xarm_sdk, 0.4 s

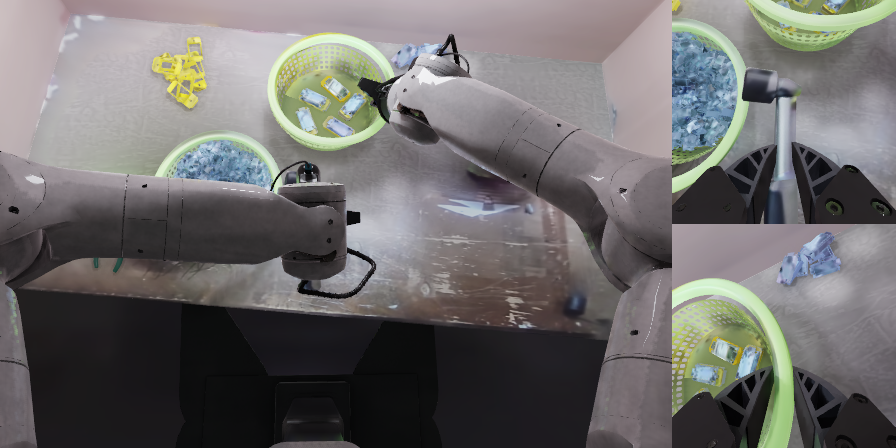R 590 -130 99, 47 6 -88, -37 -89 -26, 15. L 380 8 113, 34 2 -94, 5 -100 -1, 21. Camera 150 1 869, 27 -5 -96, -1 -100 4
right.set_servo_cartesian([589.7, -130.4, 99.2, -163.3, -23.6, -29.5])
right.set_gripper_position(140)
left.set_servo_cartesian([379.6, 8.3, 112.7, -179.5, -20.0, 2.5])
left.set_gripper_position(203)

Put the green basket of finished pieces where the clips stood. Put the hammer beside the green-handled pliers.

right.set_servo_cartesian([575.1, -140.1, 99.0, -163.4, -23.8, -29.5])
right.set_gripper_position(0)
left.set_servo_cartesian([382.8, 25.9, 128.8, -180.0, -20.0, 2.2])
left.set_gripper_position(0)
